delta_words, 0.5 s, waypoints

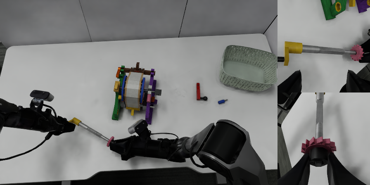R -97 803 182, -92 35 17, 37 71 60, 19. L -247 712 227, 55 83 13, 79 -47 -39, 50. Camera 861, -2 90 43, 100 2 0

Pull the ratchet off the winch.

R close 19 L left 13 away 9 tipnear 11 ccw 34 tipright 15 open 1
